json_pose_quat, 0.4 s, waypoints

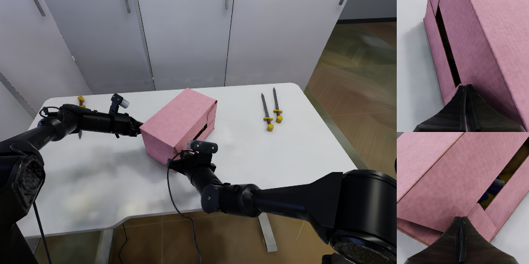R 344 9 92, 85 33 -42, 11 -88 -46, 0. L 448 128 104, 28 -77 -57, -77 -54 35, 0. Camera -15 -10 607, 65 -5 -76, -7 -100 0
{"right": {"position": [0.344, 0.009, 0.092], "rotation": [0.233, -0.840, 0.067, -0.486], "gripper": 0.000}, "left": {"position": [0.448, 0.128, 0.104], "rotation": [0.342, 0.819, -0.337, 0.313], "gripper": 0.000}}

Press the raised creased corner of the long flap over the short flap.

{"right": {"position": [0.329, -0.016, 0.099], "rotation": [0.226, -0.842, 0.068, -0.486]}, "left": {"position": [0.461, 0.145, 0.104], "rotation": [0.338, 0.822, -0.334, 0.313]}}
